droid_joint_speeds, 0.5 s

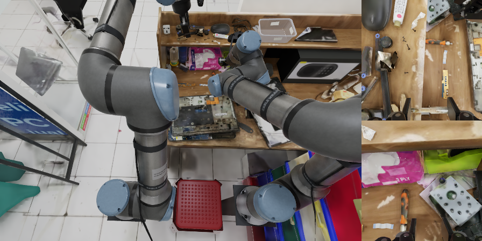R joints -65 -102 -113 -30 79 25, 632 -181 166, 45 0 -89, -5 -100 -2, 35. L joints -94 -120 -57 -90 78 82, 704 32 309, 3 -22 -97, -100 -6 -2, 49. Camera -44 33 908, 44 2 -90, 3 -100 -1

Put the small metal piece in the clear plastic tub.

[-0.43, -0.35, 1.04, -1.21, 1.22, -0.58, 0.61, -0.05, 0.15, -0.44, 0.56, -0.67, -0.29, 0.90]
